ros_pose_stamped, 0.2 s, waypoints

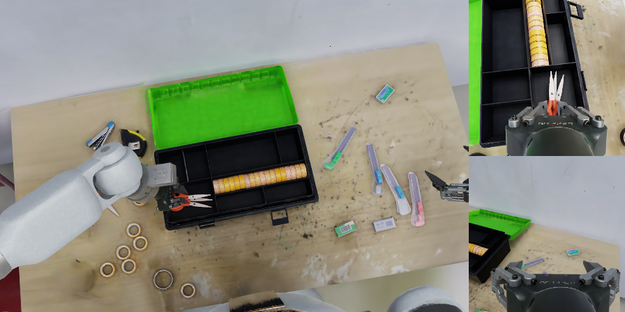R 301 -468 255, 76 30 -57, 36 -93 -2, 102. L 358 95 99, -4 -37 -93, -99 12 0, 18. Camera 95 28 1340, 26 -5 -96, -19 -98 0
right_pose: {position: {x: 0.3011, y: -0.4678, z: 0.2552}, orientation: {x: -0.872, y: -0.158, z: -0.454, w: 0.092}}
right_gripper: {position: 0.1018}
left_pose: {position: {x: 0.3576, y: 0.0948, z: 0.0995}, orientation: {x: 0.650, y: -0.735, z: 0.127, w: 0.143}}
left_gripper: {position: 0.0177}

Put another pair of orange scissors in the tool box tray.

left_pose: {position: {x: 0.3553, y: 0.0948, z: 0.0997}, orientation: {x: 0.650, y: -0.735, z: 0.128, w: 0.143}}
left_gripper: {position: 0.0317}
